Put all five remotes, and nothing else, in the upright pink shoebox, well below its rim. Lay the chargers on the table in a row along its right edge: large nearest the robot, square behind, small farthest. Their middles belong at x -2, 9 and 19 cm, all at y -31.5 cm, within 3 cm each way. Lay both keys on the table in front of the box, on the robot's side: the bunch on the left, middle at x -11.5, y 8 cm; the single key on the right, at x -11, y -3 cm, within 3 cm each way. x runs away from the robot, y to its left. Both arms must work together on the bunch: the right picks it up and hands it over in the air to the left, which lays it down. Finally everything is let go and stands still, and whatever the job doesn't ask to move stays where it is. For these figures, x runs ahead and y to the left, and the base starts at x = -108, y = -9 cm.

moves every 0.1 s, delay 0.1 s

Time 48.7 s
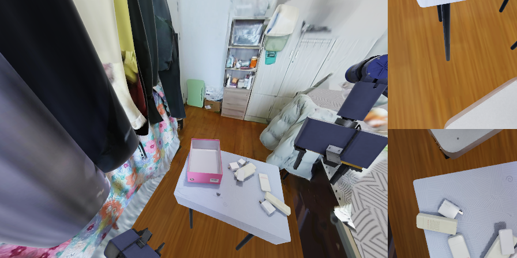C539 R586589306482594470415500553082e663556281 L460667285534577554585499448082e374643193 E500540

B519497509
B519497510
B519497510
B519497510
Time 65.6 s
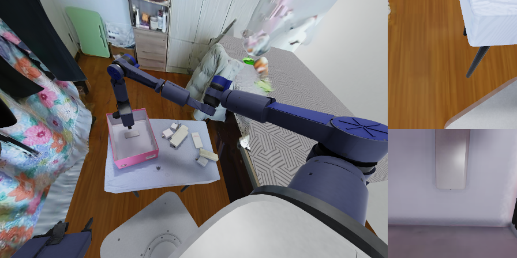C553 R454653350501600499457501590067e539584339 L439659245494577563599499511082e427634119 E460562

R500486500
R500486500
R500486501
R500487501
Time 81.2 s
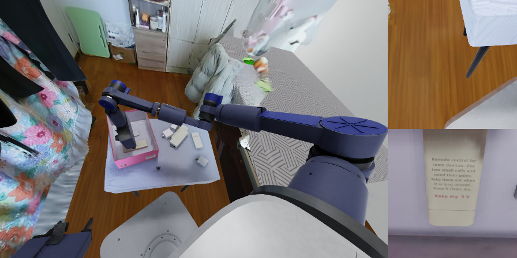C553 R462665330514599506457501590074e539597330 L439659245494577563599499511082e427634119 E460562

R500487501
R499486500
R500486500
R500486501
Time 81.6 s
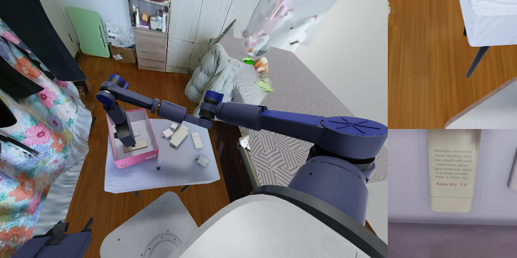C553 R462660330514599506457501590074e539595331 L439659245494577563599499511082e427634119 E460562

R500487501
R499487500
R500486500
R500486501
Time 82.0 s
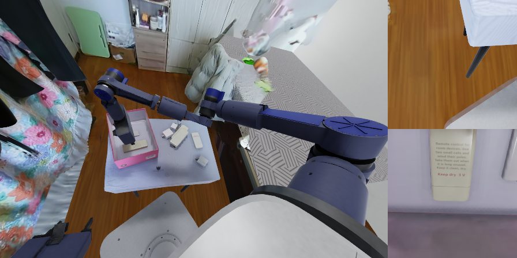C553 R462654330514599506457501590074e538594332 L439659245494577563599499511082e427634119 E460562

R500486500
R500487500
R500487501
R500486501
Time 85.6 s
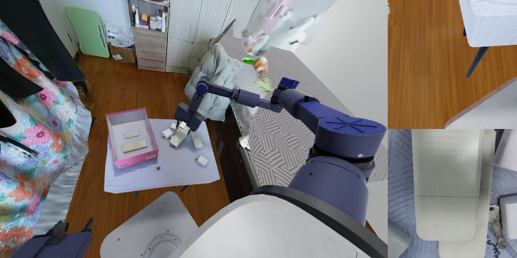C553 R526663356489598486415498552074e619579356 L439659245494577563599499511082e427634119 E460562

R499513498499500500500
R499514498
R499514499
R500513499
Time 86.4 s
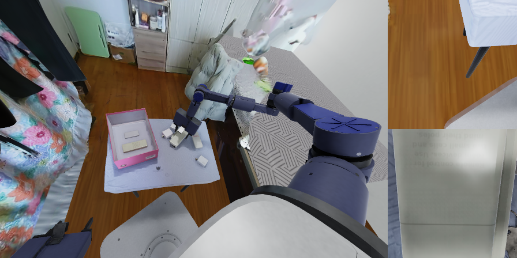C553 R526674356489598485415499552074e618583355 L439659245494577563599499511082e427634119 E460562

R500510499
R500507499
R500504500
R500502500
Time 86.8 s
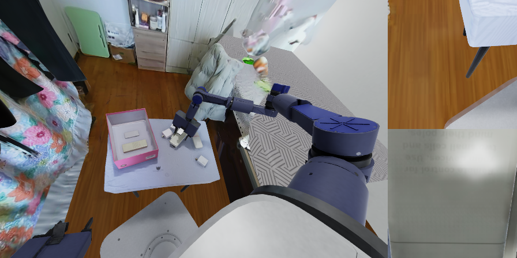C553 R526678355489598485415499552074e617585354 L439659245494577563599499511082e427634119 E460562

R500501500500499500471
R500500500500499500471
R500500500500500500483
R500500500500500500491
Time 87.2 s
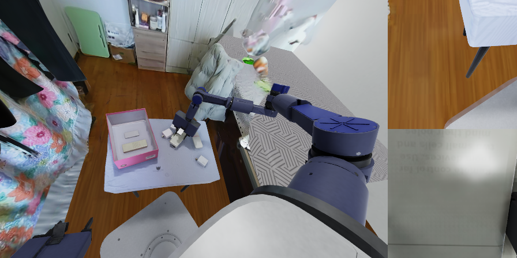C553 R525678355489598485414498551055e617585354 L439659245494577563599499511082e427634119 E460562

R500500500500500500491
R500500500500500500491
R500497500
R500493500
R500489500
R499487500
R500487501500501500490
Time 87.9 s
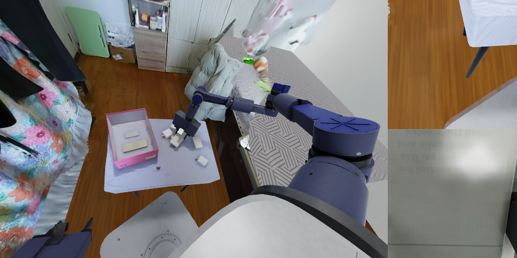C553 R526676355490598485414499551055e617584355 L439659245494577563599499511082e427634119 E460562

R500486501500503500490
R500486500500506500490
R499487500500507500490
R500487501500507499490
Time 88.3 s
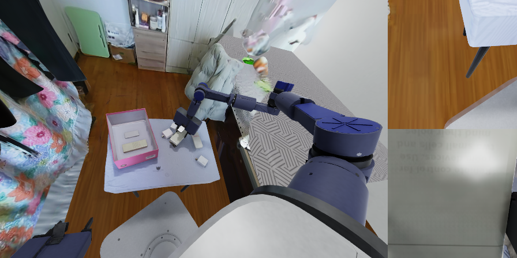C553 R526670355489598485417499556055e618582355 L439659245494577563599499511082e427634119 E460562

R500486501500508499490
R499486500501508500490
R499487500501507500490
R500487501500507499490
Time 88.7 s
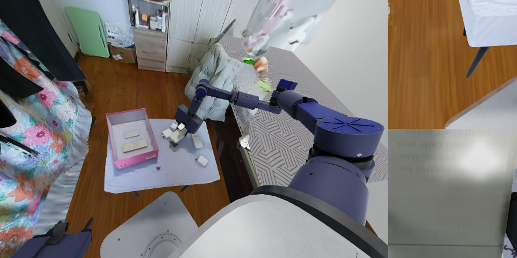C553 R525665354488598487424500566055e620580356 L439659245494577563599499511082e427634119 E460562

R500486501500508499490
R500486500500508500490
R500486500501507500490
R500487501501507499490
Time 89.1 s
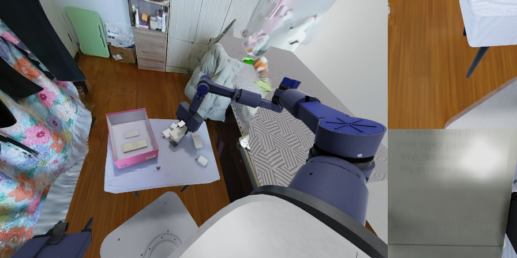C553 R525659355488599489433500574055e620578356 L439659245494577563599499511082e427634119 E460562

R499487501500508499490
R499486501500508500490
R500486500500507500490
R500492500500504500490
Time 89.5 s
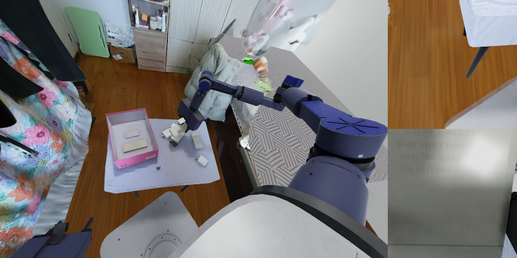C553 R525654355488599490442501581055e621576357 L439659245494577563599499511082e427634119 E460562

R499498500
R500500500
R500499500
R494500503e494502501
R477501510502502501490e479509503
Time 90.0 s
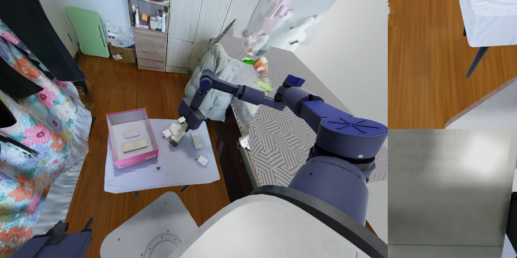C553 R525652355488599491444501583055e619576357 L439659245494577563599499511082e427634119 E460562

R456501516503503502490e461516505
R437500517502504502490e443520504
R424499513501505502490e428521501
R416498505501505502490e419520495
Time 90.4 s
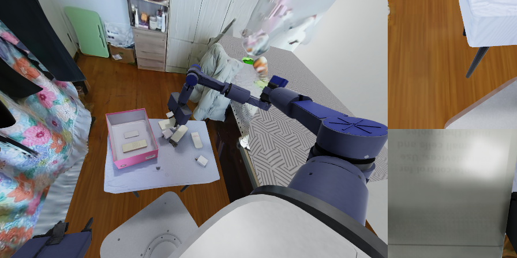C553 R506653362486599495448497586055e603581358 L439659245494577563599499511082e427634119 E460562

R416497496500505500490e416516488
R420496485499505499490e417510482
R429495476498504499490e425505478
R442495473498503498490e437502476
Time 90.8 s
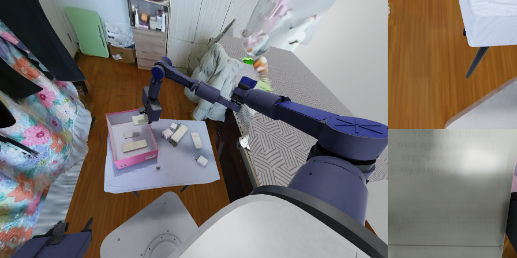C553 R472652360486599496455497589055e570588353 L439659245494577563599499511082e427634119 E460562

R457496475498502498490e452499479
R475497482e471499486
R491498493e489499495
hold
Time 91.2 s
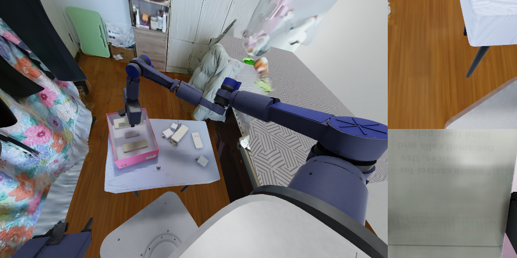C553 R457651351487599494457500590055e553588346 L439659245494577563599499511082e427634119 E460562

hold
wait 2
R500506500
R500512500
R500514500
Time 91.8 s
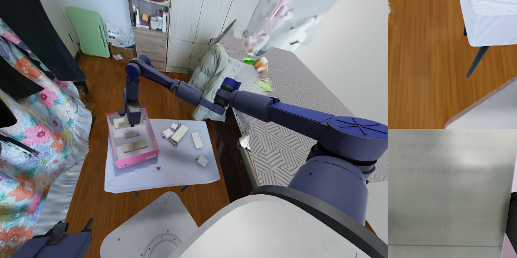C553 R457652351487599494458500591055e552588346 L439659245494577563599499511082e427634119 E460562

R500514500
R500514500
R501514499
R501514500
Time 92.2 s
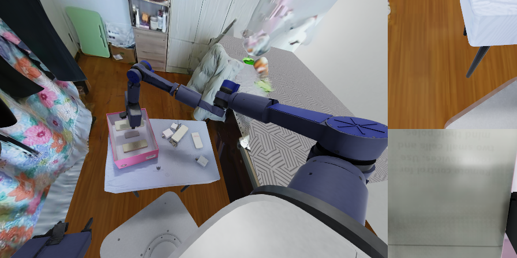C553 R457658352487599494458500591055e553590345 L439659245494577563599499511082e427634119 E460562

R500513500
R500514500
R501514500
R501514500
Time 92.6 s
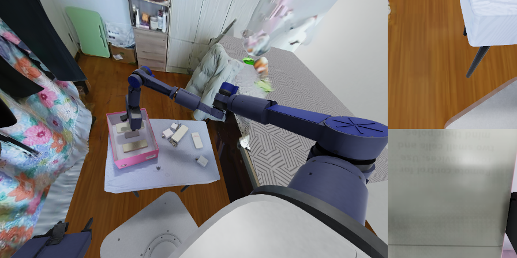C553 R457663352487599494458500591055e553592343 L439659245494577563599499511082e427634119 E460562

R500514499
R500514499
R500514500
R500514500
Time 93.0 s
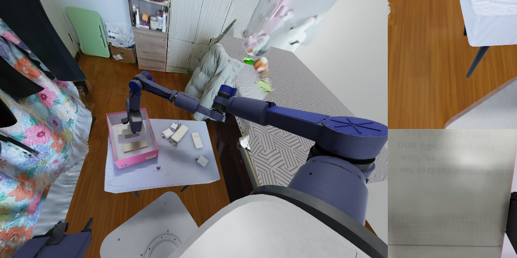C553 R457669352487599494458500591055e552594342 L439659245494577563599499511082e427634119 E460562

R501514500
R501513500
R500513500
R500513499
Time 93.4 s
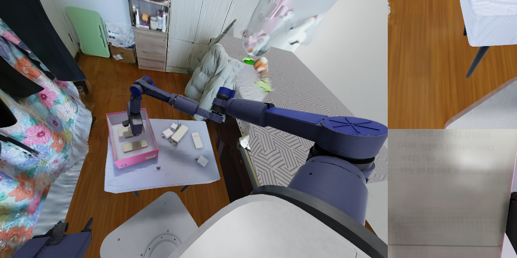C553 R457675352487599494458500591055e552596341 L439659245494577563599499511082e427634119 E460562

R500513499
R500510500
R500507500
R500504499500500499514
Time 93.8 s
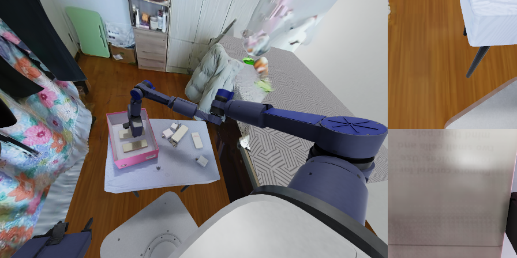C553 R457680352487599494458500591055e551597339 L439659245494577563599499511082e427634119 E460562

R501501500500500499514
R500500500500500500508
hold
hold
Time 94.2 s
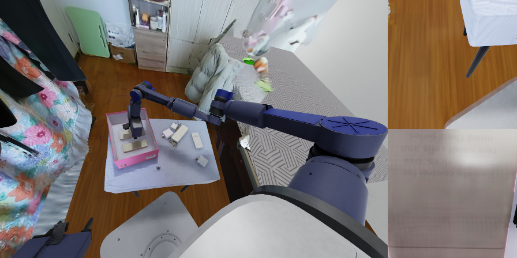C553 R457681351488599494458500591068e551597339 L439659245494577563599499511082e427634119 E460562

hold
R501494500
R500489500
R500487501
R500487501
R500487500
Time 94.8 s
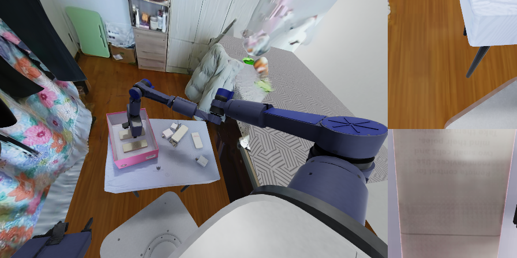C553 R457677351488599494458500591068e551597339 L439659245494577563599499511082e427634119 E460562

R500486500
R500486501
R500487501
R500487501
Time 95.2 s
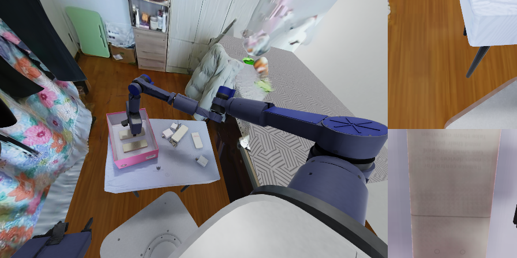C553 R457671351488599494458500591068e552595341 L439659245494577563599499511082e427634119 E460562

R500487500
R500487500
R500486500
R500486501
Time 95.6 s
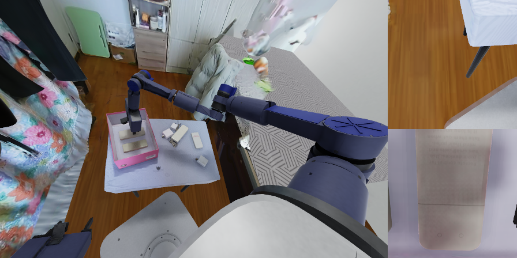C553 R457666351488599494458500591068e552593342 L439659245494577563599499511082e427634119 E460562

R500487501
R500487500
R500487500
R500486501
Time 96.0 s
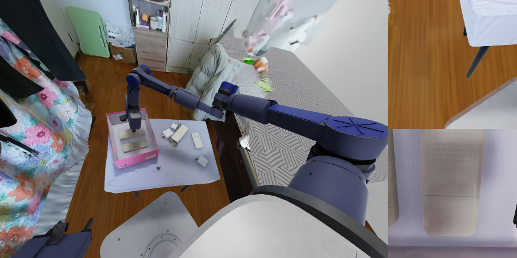C553 R457661351488599494458500591068e552591344 L439659245494577563599499511082e427634119 E460562

R500486501
R500487500
R500487500
R500487500
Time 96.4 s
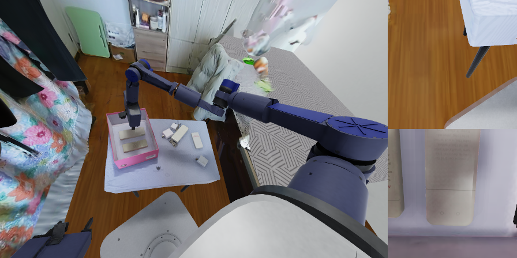C553 R457655351488599494458500591068e552589345 L439659245494577563599499511082e427634119 E460562

R500486501
R500486501
R500487500
R500487500
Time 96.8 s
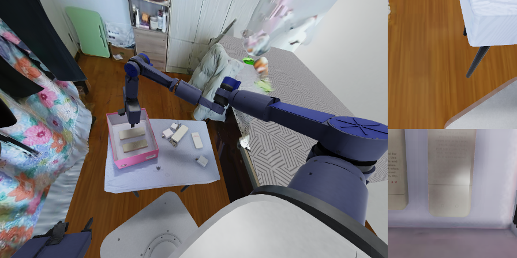C553 R457649351488599494458500591068e551587346 L439659245494577563599499511082e427634119 E460562

R500487500
R500492500
R500497501
hold
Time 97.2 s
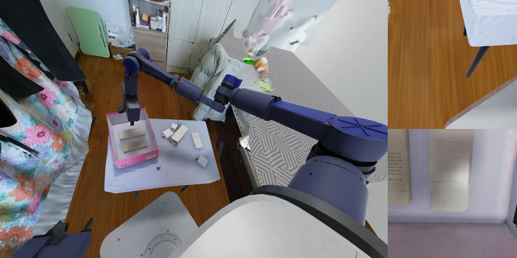C553 R457645351488599494458500591068e551585347 L439659245494577563599499511082e427634119 E460562

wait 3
R502501501500499500500e503501501
R508504504500496500500e508502503
R515508509501493501500e516504506
R523511514502490501500e524505509
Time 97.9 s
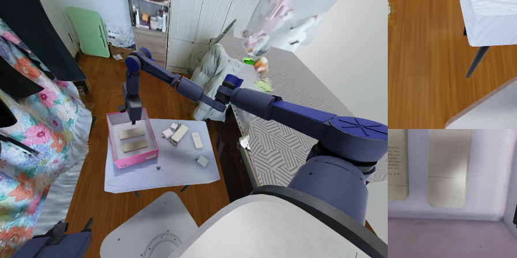C553 R459645353488599494454500589068e554585348 L439659245494577563599499511082e427634119 E460562

R531515516502486500500e530505511
R538517517503483500500e536505511
R545519517503481500500e542506511
R552521515503479499500e547504511
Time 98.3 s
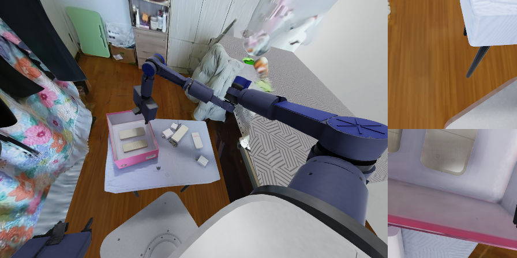C553 R472652359488599495435496576068e567588352 L439659245494577563599499511082e427634119 E460562

R557522513502478498500e551502509
R560521510502477498500e553500507
R563520506502475498500e556498505
R566519503501475498500e557494503
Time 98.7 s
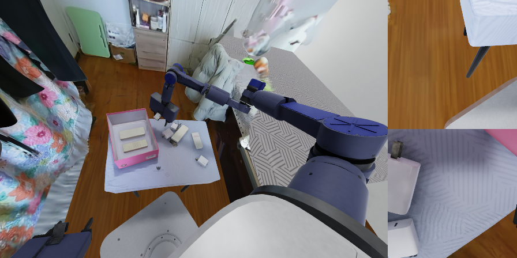C553 R496660364492600495412495548068e588588356 L439659245494577563599499511082e427634119 E460562

R567517499500475498500e556491501
R566515494499475498500e554489498
R564513491499476497500e550487496
R560510488498478497500e546486494
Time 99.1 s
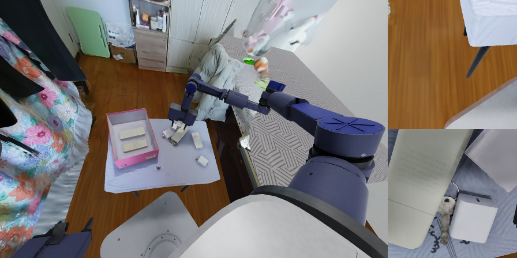C553 R523667363497600492401498510068e611584356 L439659245494577563599499511082e427634119 E460562

R555507487497480498500e542485493
R550505486497482498500e537485493
R542503486498485499500e531486493
R534502488498488499500e524487494
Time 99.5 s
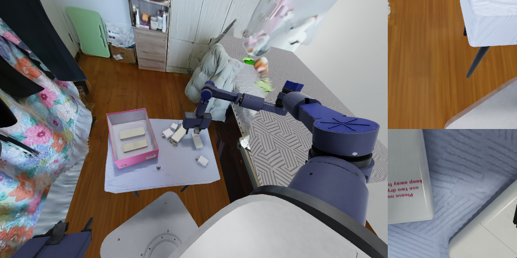C553 R545669357502599489402500480068e627579354 L439659245494577563599499511082e427634119 E460562

R525501491498491499500e517490496
R514501495499495499500e509495497
R506501498e504498499
hold
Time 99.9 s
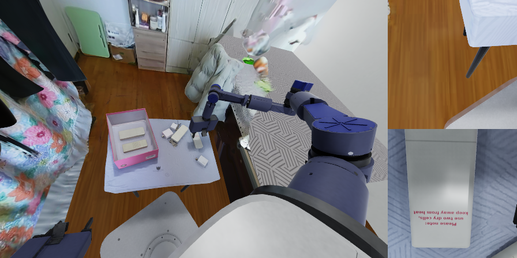C553 R553669354505599487405500470068e633575352 L439659245494577563599499511082e427634119 E460562

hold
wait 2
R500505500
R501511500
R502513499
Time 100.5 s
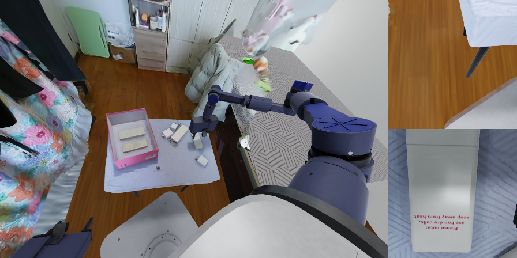C553 R554671354505599487405501470068e633575352 L439659245494577563599499511082e427634119 E460562

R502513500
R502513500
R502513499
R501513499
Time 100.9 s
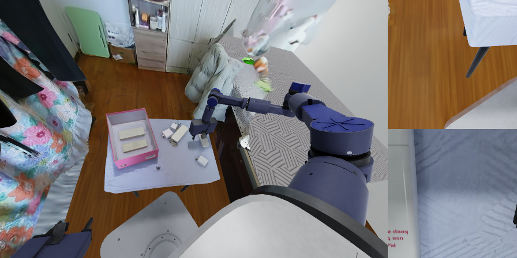C553 R555676354505599487405501470068e633577351 L439659245494577563599499511082e427634119 E460562

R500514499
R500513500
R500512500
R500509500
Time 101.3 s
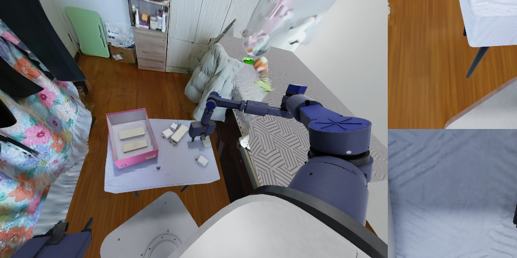C553 R555681354505599487405501470068e632579351 L439659245494577563599499511082e427634119 E460562

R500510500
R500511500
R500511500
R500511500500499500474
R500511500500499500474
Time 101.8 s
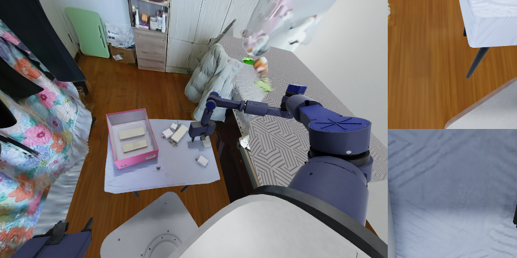C553 R555681354505599487404501470063e632579351 L439659245494577563599499511082e427634119 E460562

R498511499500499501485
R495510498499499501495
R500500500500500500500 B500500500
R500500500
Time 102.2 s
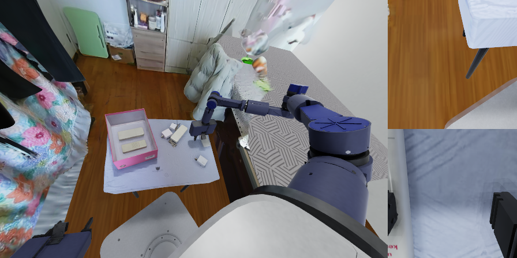C553 R556680355505599487405501470045e633579351 L439658245493577563599499511082e427635119 E460562

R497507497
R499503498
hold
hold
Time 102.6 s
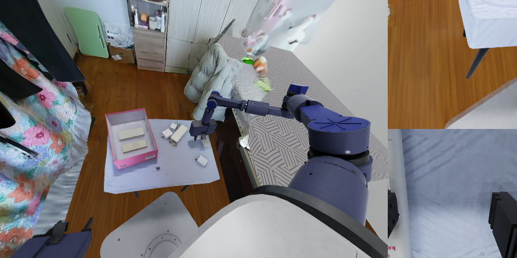C553 R556680355505599487405501470044e633579351 L439658245494577563599499511082e427635119 E460562

R501495500
R501489500
R503488501500499500528
R505488502500499500528
R507489502500499500516
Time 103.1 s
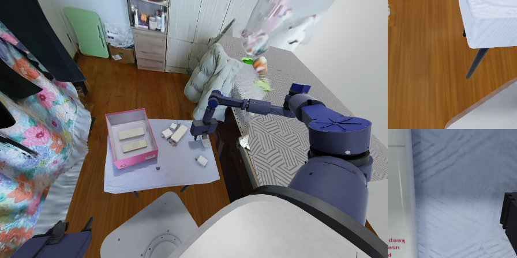C553 R557677355505599487405501469063e635577351 L439658245494577563599499511082e427635119 E460562

R508489503
R510491503
R511493504500499500500
R509495503
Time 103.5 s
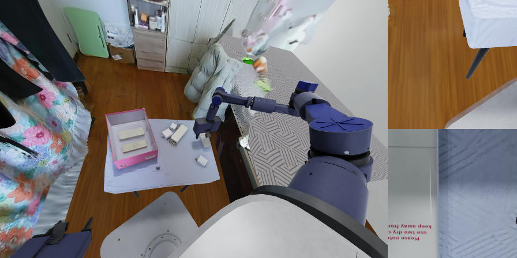C553 R561673356505599487405501468071e638573351 L439658245494577563599499511082e427635119 E460562

R506497502
R504498502
R504499502
R503499501
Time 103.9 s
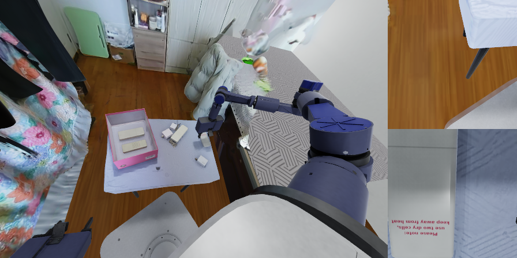C553 R563671357506599487405501467071e640571350 L439658245494577563599499511082e427635119 E460562

R503499501
R503499501
R502500501
R502500500
